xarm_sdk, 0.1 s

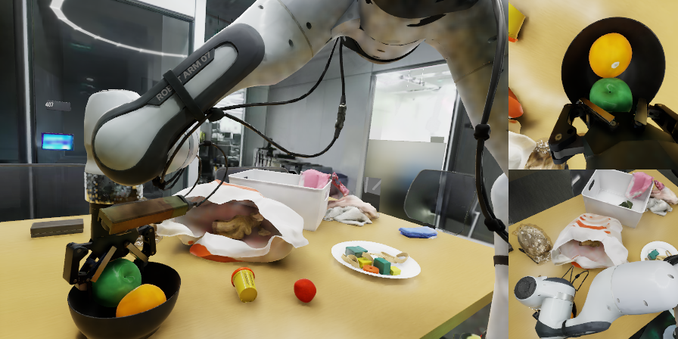R 567 272 40, 0 -1 -100, -7 100 -1, 87. Camera 101 481 338, 62 -77 -13, -77 -63 7
arm.set_servo_cartesian([567.1, 272.4, 40.0, -179.7, 0.0, -176.2])
arm.set_gripper_position(845)

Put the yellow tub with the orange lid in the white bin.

arm.set_servo_cartesian([565.8, 271.5, 55.8, -179.7, -0.2, -176.1])
arm.set_gripper_position(850)
